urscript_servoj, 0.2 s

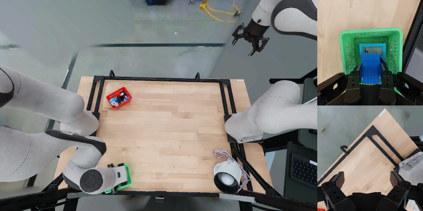R joints -37 -53 -27 -149 -22 99 38, 296 -375 397, 0 0 -100, -70 -71 0, 85. L joints -100 13 38 -159 -39 167 -86, -287 239 58, 0 0 -100, -96 -29 0, 31. Camera -258 30 930, 41 -1 -91, 2 -100 2
servoj([-0.6542, -0.9254, -0.4713, -2.6030, -0.3800, 1.7207, 0.6695]) # right
rq_move(0) # right
servoj([-1.7384, 0.2289, 0.6581, -2.7808, -0.6807, 2.9161, -1.4987]) # left
rq_move(161) # left

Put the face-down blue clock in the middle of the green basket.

servoj([-1.7244, 0.2446, 0.6457, -2.7657, -0.6918, 2.9089, -1.4862]) # left
rq_move(240) # left
